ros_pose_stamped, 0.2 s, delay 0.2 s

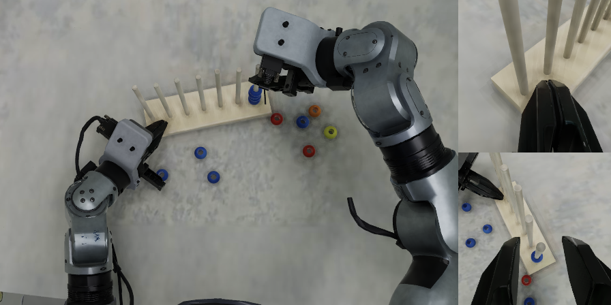R 375 -19 184, 14 69 -71, 98 -21 -1, 31. L 324 121 24, 75 -49 -45, -56 -83 -2, 0. Camera 153 10 844, 16 1 -99, 5 -100 0
right_pose: {position: {x: 0.3745, y: -0.0191, z: 0.1838}, orientation: {x: -0.723, y: -0.578, z: -0.291, w: 0.242}}
right_gripper: {position: 0.0313}
left_pose: {position: {x: 0.3245, y: 0.1207, z: 0.0241}, orientation: {x: 0.812, y: -0.251, z: 0.506, w: 0.146}}
left_gripper: {position: 0.0000}

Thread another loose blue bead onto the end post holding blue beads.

right_pose: {position: {x: 0.3213, y: -0.0034, z: 0.2059}, orientation: {x: -0.740, y: -0.554, z: -0.300, w: 0.234}}
right_gripper: {position: 0.0564}
left_pose: {position: {x: 0.3206, y: 0.1201, z: 0.0162}, orientation: {x: 0.819, y: -0.249, z: 0.495, w: 0.149}}
